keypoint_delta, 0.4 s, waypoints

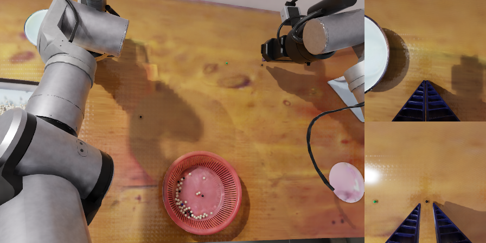R 383 658 436, -3 91 40, 100 0 8, 23. L -90 686 416, -6 90 44, 99 0 14, 4. Camera 699, 19 93 33, 98 -20 0

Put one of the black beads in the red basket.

R499501500496500499505500500 L521446472495500499504500501
